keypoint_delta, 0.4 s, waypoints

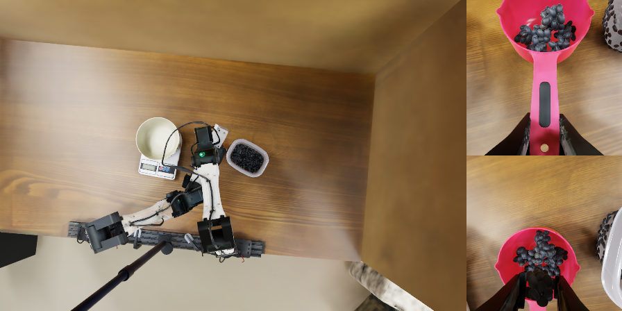R -78 1254 121, 6 97 24, 91 4 -41, 21. L -123 1303 28, 24 75 62, 93 2 -37, 20. Camera 1342, 0 100 7, 100 0 0

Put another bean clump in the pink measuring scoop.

R497531519497506483507503480 L500500500482499508518500493
